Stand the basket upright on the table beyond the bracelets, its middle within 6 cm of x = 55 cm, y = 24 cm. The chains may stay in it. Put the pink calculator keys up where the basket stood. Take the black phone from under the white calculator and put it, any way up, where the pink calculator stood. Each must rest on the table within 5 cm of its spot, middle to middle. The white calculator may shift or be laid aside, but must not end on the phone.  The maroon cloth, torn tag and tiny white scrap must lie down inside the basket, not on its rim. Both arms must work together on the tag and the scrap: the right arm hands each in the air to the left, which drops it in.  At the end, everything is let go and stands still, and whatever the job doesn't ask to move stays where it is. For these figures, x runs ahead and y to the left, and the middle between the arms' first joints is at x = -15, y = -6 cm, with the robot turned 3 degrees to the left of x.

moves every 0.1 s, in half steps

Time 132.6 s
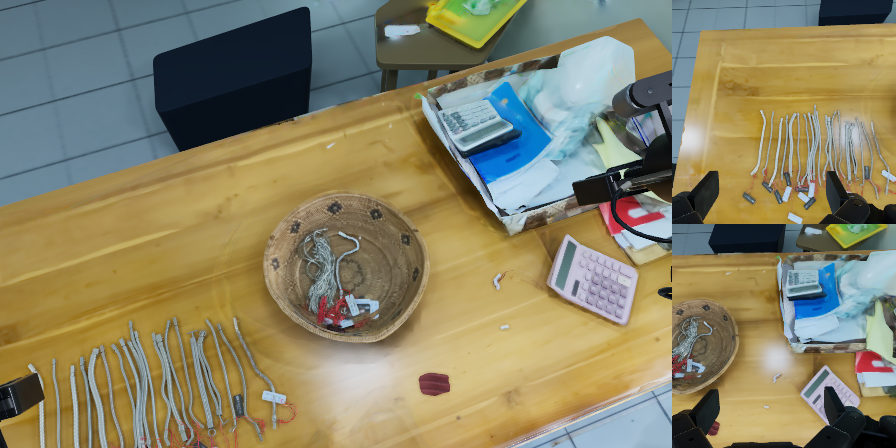C560 R581661355484587547594499534089e619617208 L409665290482588543594503535089e483617159

R501512502497490497460 L511512512499500496463
R501522502493482496460 L522526523498500491463
R502548507484460489460 L547556552495500482466
R503570511475442484464 L570580579493500473476
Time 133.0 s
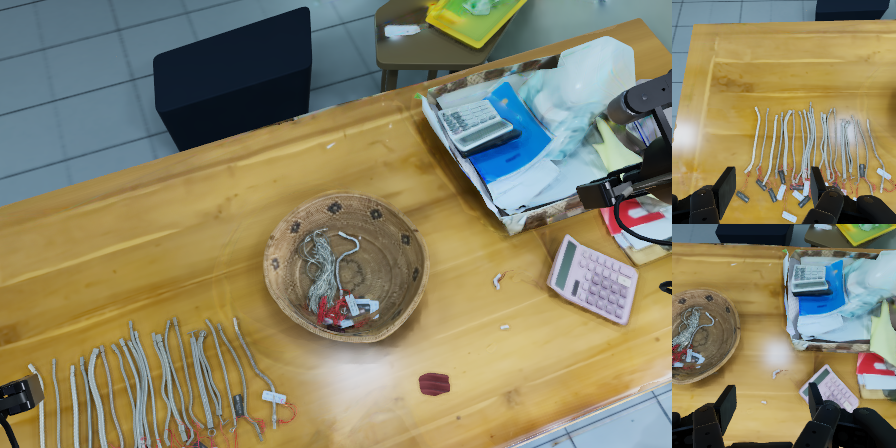C560 R582665355483589542590497543060e621615211 L412669292485589542594499534061e481614161

R504584516470428483475 L589598601491500468486
R506588521466422480485 L594606611490500464500
R509586526467420478495 L596610614488500463500
R510584528468420476500 L593610615488500463500
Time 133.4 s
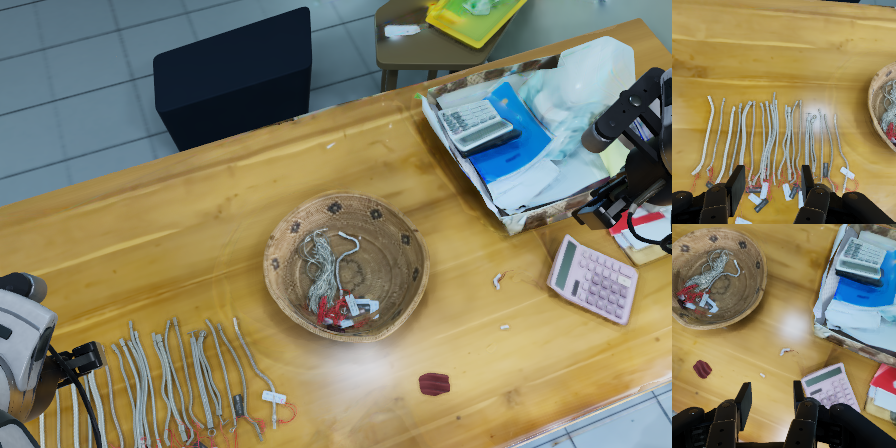C560 R582679355478595521568499573040e627606226 L425685306501592539593485534052e470601172

R512584531466418475500 L593606617488500463500
R514584531466418475500 L592602619488500463500
R518584532466418475500 L589602620488498463500
R519584533468420474500 L585604621488500463500
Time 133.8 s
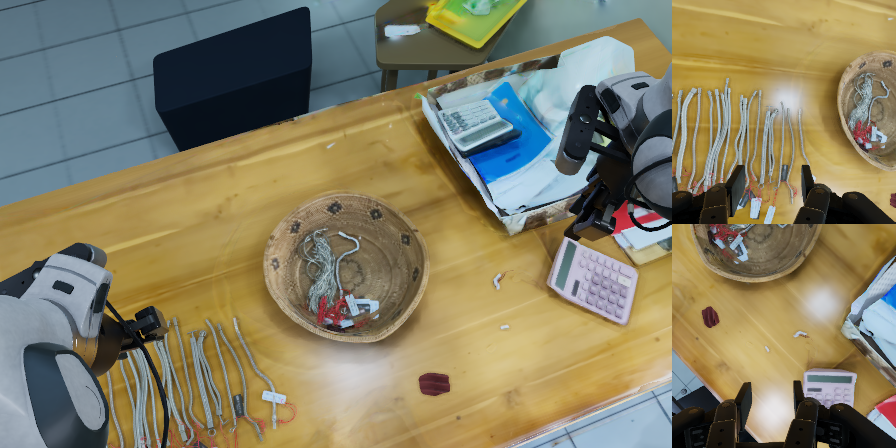C560 R582692357484599498534508594040e625596247 L439700320518592534589470535052e457591194

R521584533468420474500 L583606623488500463500
R521584533468418474500 L580610624490502464500
R523584536468418474500 L580612626489502466500
R526582539468418474500 L579612628491502468500
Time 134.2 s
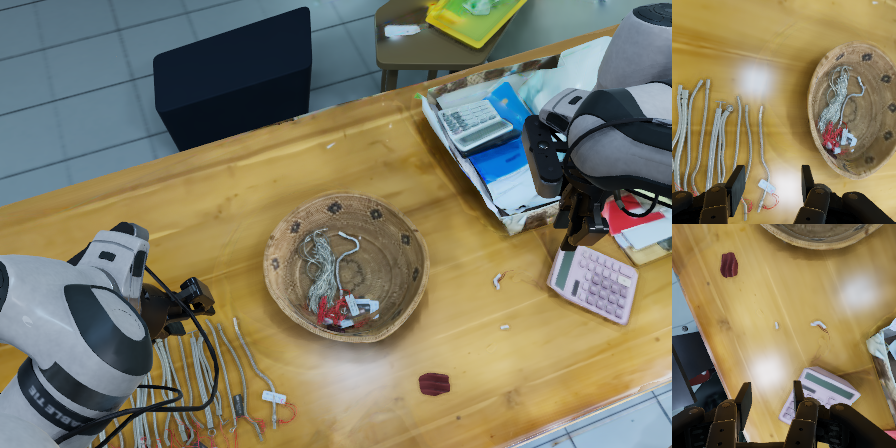C560 R584706359499598480496520598040e614590267 L453716334536589529581455537052e451588222

R534578541468420474500 L577612621492502471500
R537576544466420475500 L579612615491504472500
R544570549466420475500 L570604594494504479500
R547568552466420475500 L563594575498504487500
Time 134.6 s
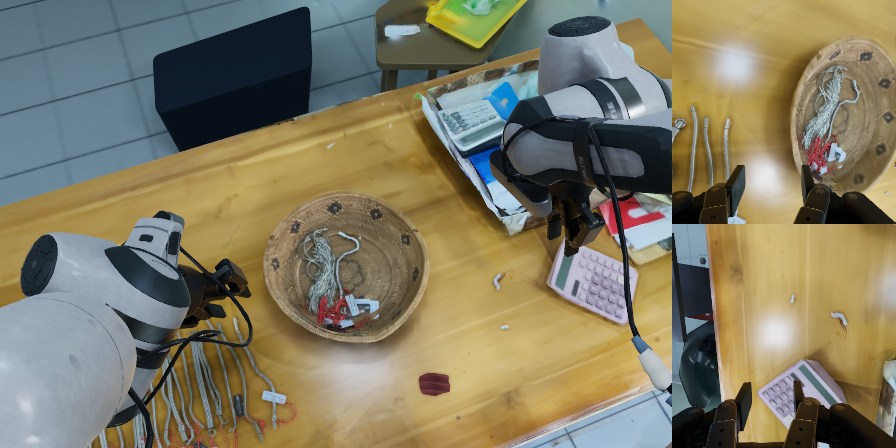C560 R588718363521593469462537585040e596590284 L463732346546586525576448540052e453595246

R552564555466420475500 L551570555500502492500
R556560556466420475500 L538546540502502494500
R556560556468422476500 L523520530
R552560557469422478500 L512504524
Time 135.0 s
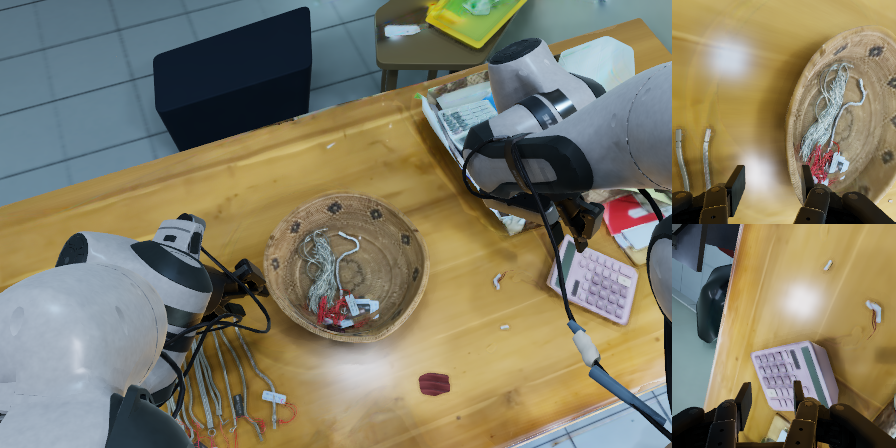C560 R596727369544584467439555557040e579596297 L468741350548585523575447540052e454600256

R538572547476436482500 L507496519
R525580537481450488500 L506492516
R513570525488468492500 L506494514
R511554520491478495500 L507494512
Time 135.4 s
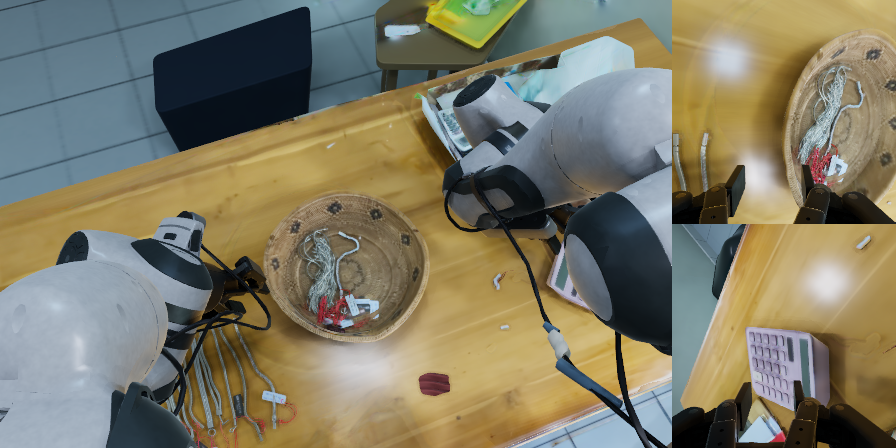C560 R599738371557577471432564536040e569602304 L468740351548584523575446539052e454600257

R507530519494486498500 L505496510
R504512520498490501500 L505498506
R503500520499494502500 L503500503
R503496518
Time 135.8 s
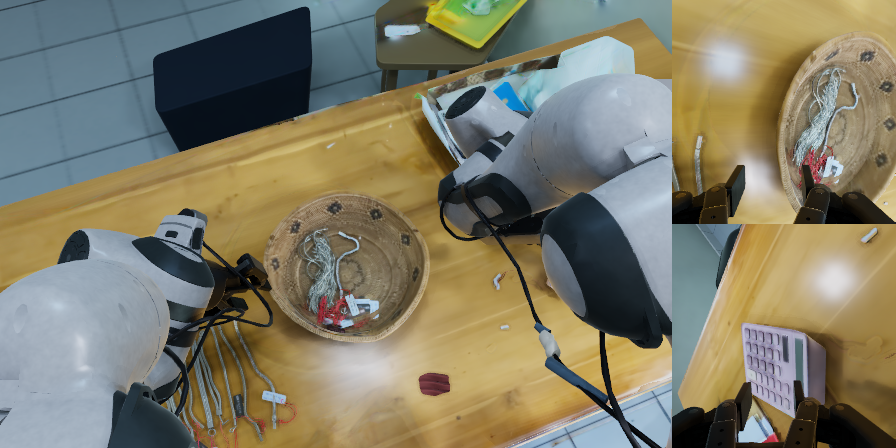C560 R600741372559575472432566533040e566605307 L469740352549584524574445539052e454600257

R502496515
R502498513
R502498509
R500498506
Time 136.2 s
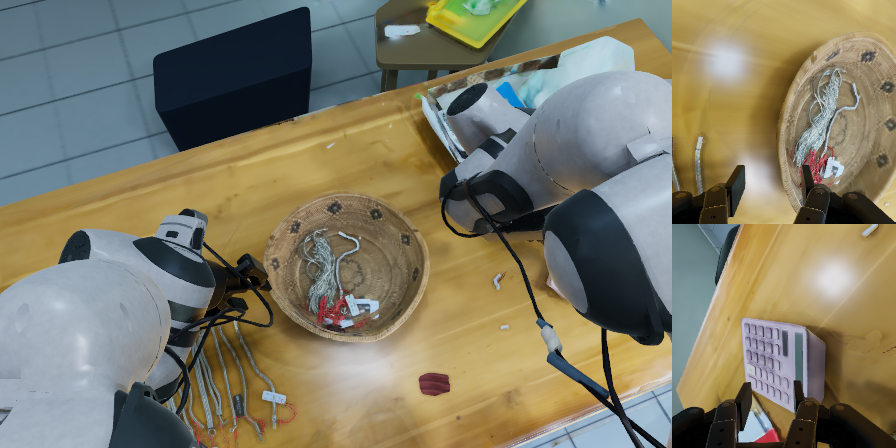C560 R600741374559576473431565532040e567605307 L469740352549584524575446539052e454600257

hold
hold
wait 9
R501500496
R501500496
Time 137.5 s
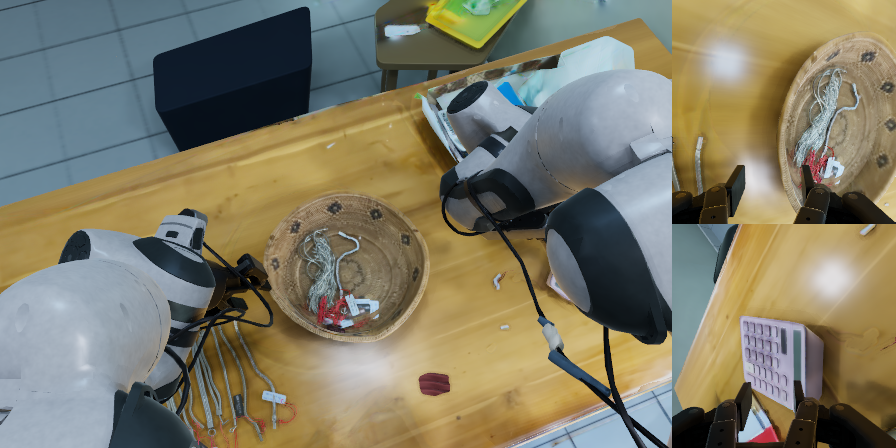C560 R600741374559576473431565532040e567605307 L469740352549584524575446539052e454600257

R501500496
R503510497 L507508506
R506520502500502500500 L513516512
R505532504 L525530522
R505544506 L533542529
R503552505 L535554529
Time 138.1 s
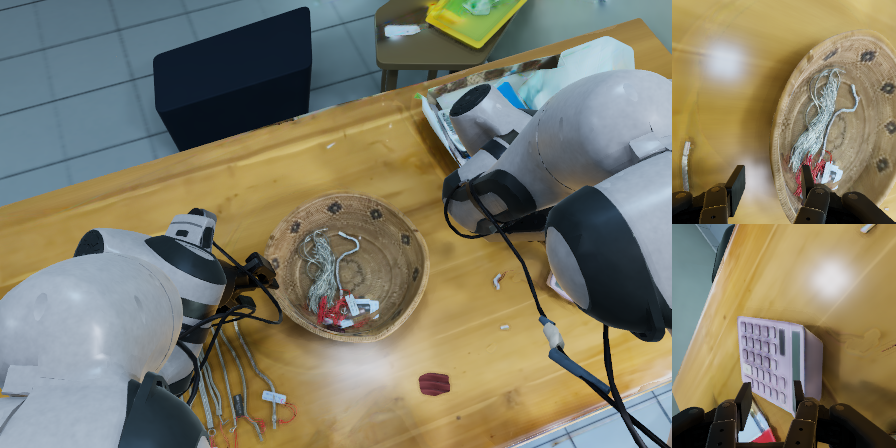C560 R601743374558577473430564532040e567605308 L472743355549584524574445539052e455602260

R501558504 L534560527
R499560504 L528560525
R499560504 L524556524
R496552505 L517544520
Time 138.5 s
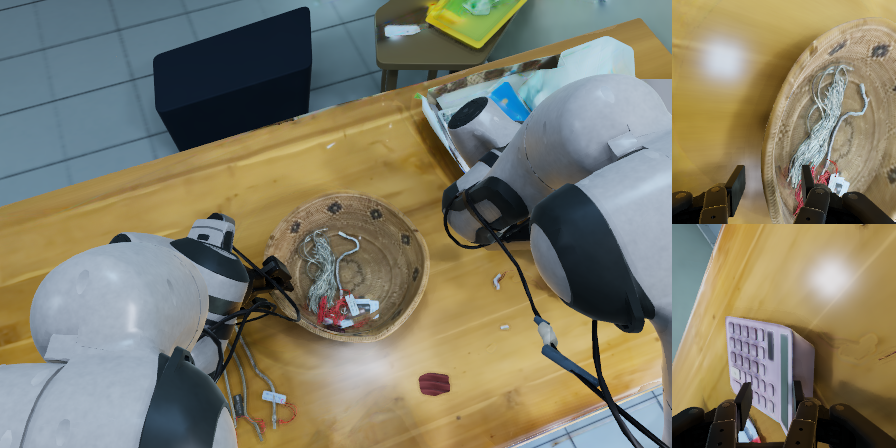C560 R601749374559576473430564531040e566608311 L477751357549584524574446539052e457607267

R496544505 L511532518
R496534507500506500500 L507518512
R495524509502506501500 L502508509
R507520506502506501500 L500500506502500501460
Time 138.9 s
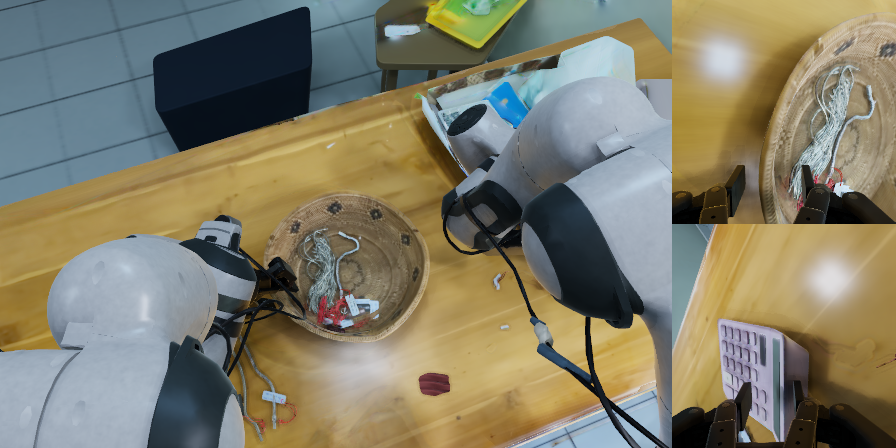C560 R601752373559576473430564531040e565610312 L479755358549584524575446539050e457610270

R516520501 L498498506502500501460
R529520492 L499498504502500501460
R542522485 L499500502500500500461
R539522487 L499500502500500500471
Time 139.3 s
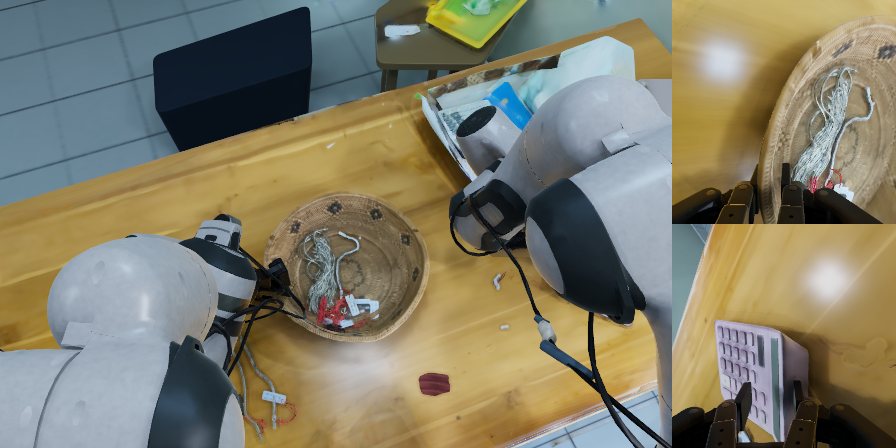C560 R605753372557577472430564532040e566610313 L479754359548584524575446539014e457610270

R534522489 L499500502500500500481
R527520493 L500500500500500500491
R522518496 L500498500501500498492
R517516499 L500488500501500498492
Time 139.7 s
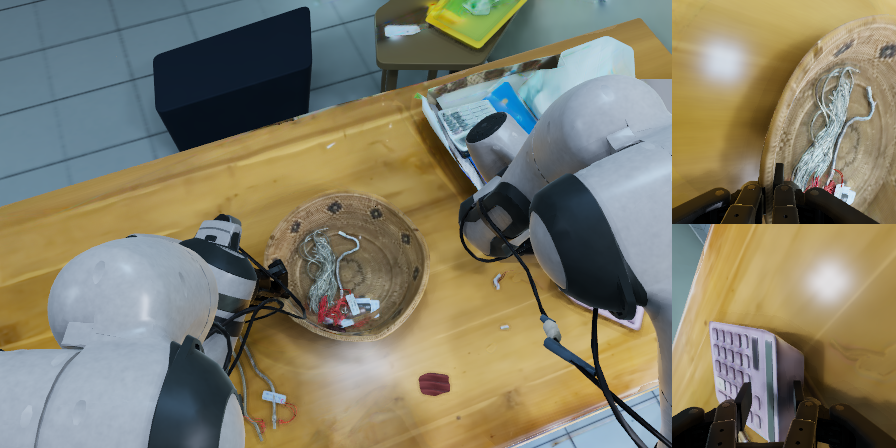C560 R607755370557577472430563532040e567610314 L478755359548584524575446539008e457610270

R516512503 L500478500501500498492
R513510504 L500454500
R513510504 L500430500
R513510504501500496460 L500412500
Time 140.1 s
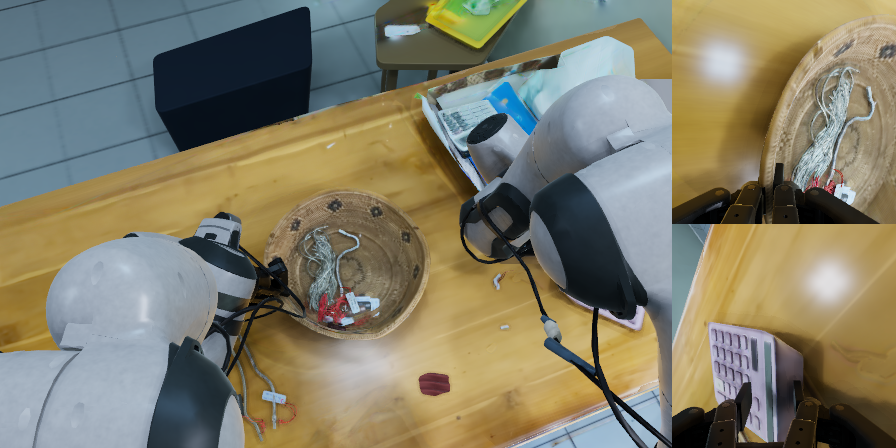C560 R607755370557577472430563532038e567610314 L478753360548584525575446538008e457609269

R513510504501500496460 L499402498
R513510504501500496463 L499412489
R510508503501500496473 L502428480
R505506504501500496481 L504448474495500496492
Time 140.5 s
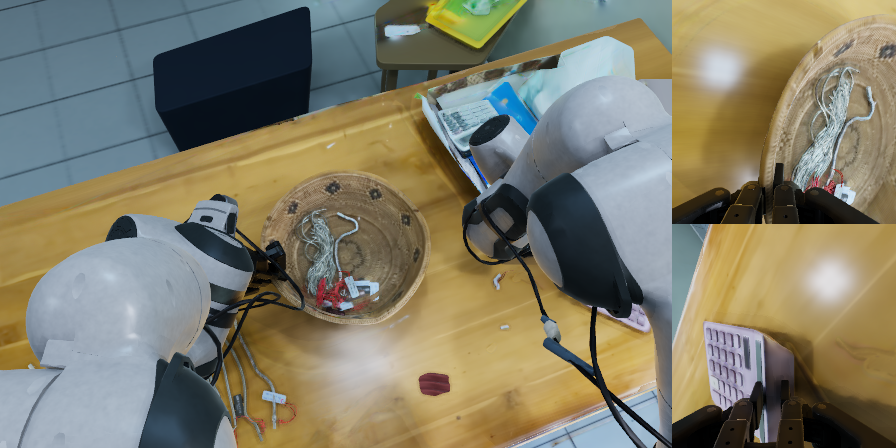C560 R609756370557577472430564533019e566610314 L478744362547584527575446538008e457606265

R501506502501500498481 L504462472495502496492
R499496502501500498481 L504470472495502496492
R499488502 L503472476495502496492
R499468502 L502470478495502496492
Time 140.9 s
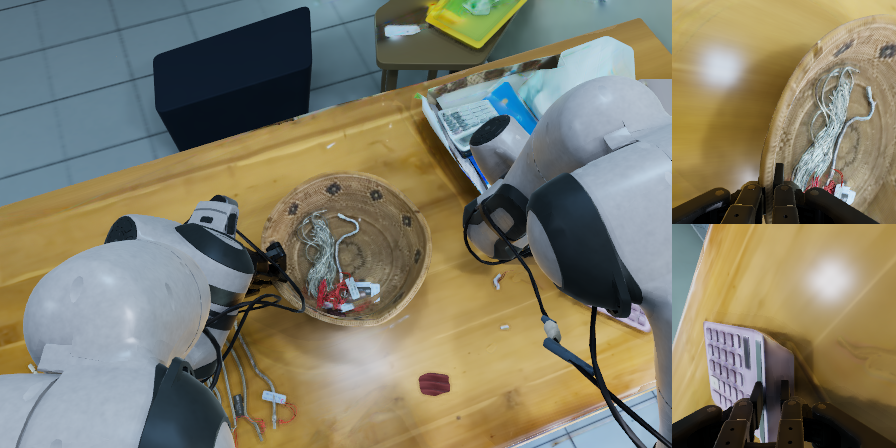C560 R609756370558577472430564532019e566610314 L478744361547584526575446538008e457605264

R499448502 L502468480495502496492
R496434501 L501470482
R490422497 L500476485
R487424494 L501488490
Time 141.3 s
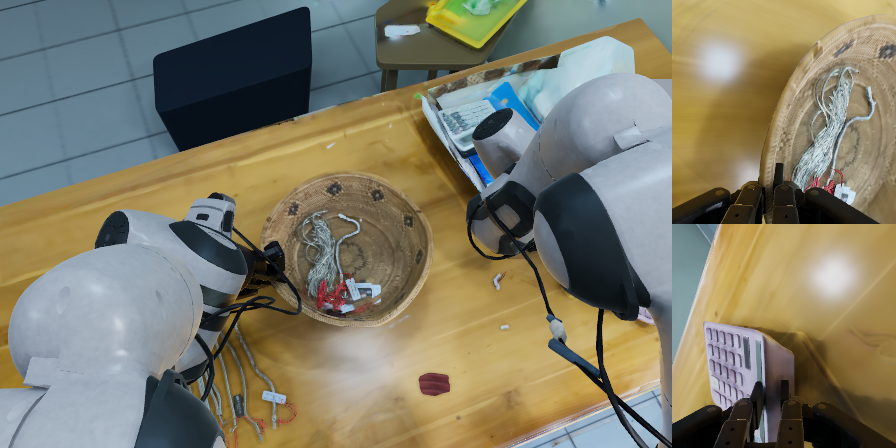C560 R611751372559576474431564532019e568608313 L478740359549584525574445538008e457603261

R486434490 L501498496
R487448488 L502504501
R490462485 L501506504
R491470483 L500506506
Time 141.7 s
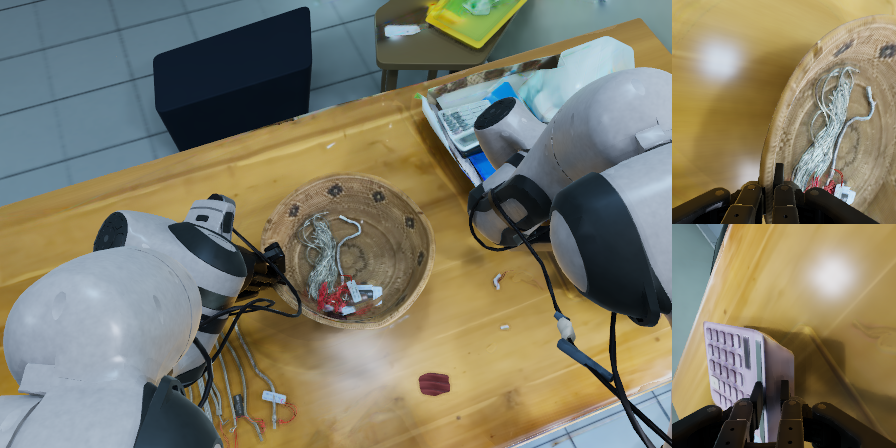C560 R610747373558577474431564533019e569606310 L479739358549584524574445538008e457602260

R491472483 L498506506
R492472485 L498506506
R491472487 L498506506
R491474489 L498506506
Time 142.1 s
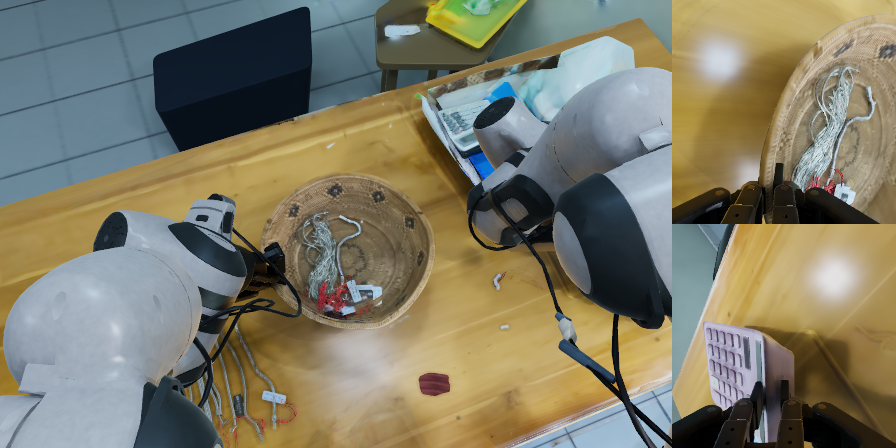C560 R610746372559576473431565532019e570605309 L479739358549584524574445539008e457602260

R492482491 L498506506
R496490493 L498506506
R499498496 L500504508
L500502508
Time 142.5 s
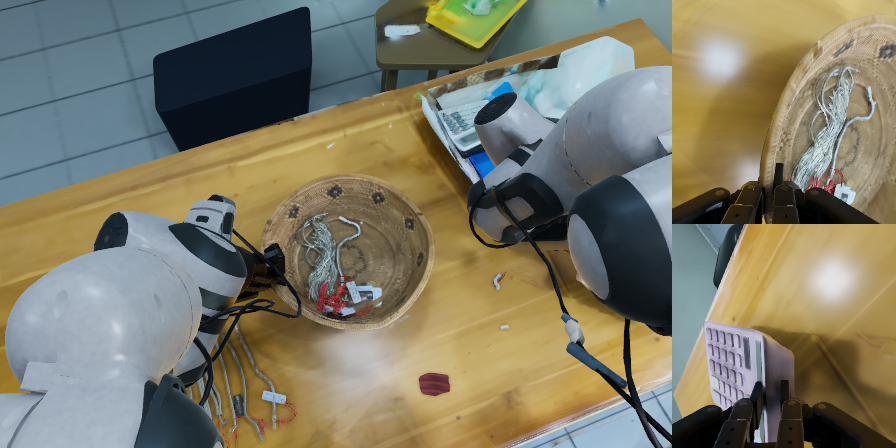C560 R609743370558577473430564533019e572603307 L479740358549584524574446539008e457602260

R504504501 L500500508
R501504504 L498500506
R501504504
R501504504
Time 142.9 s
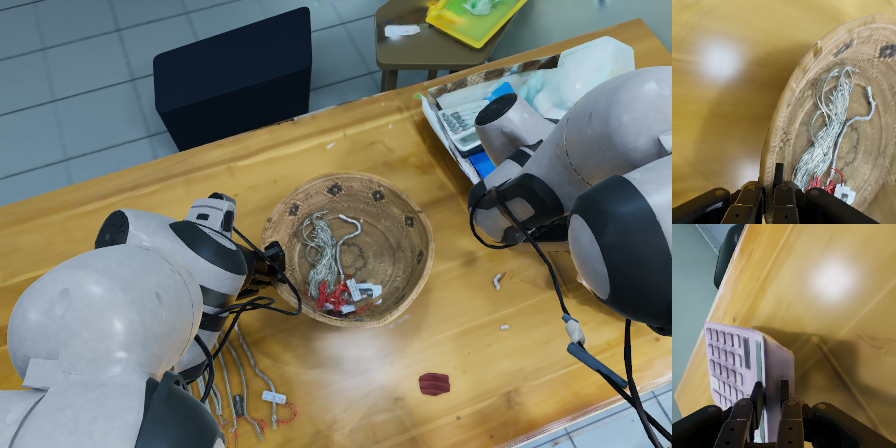C560 R609743370558577472430564533019e572603307 L479740359549584524574445539008e457603261

R501504504
R501504504
R501504504
R501504504
R480502498501508498490 L477500499
R459500492501514498490 L456500501500498500492
R409496475498530499490 L408500506500494500492
R365492462498544501490 L370500509501492498492
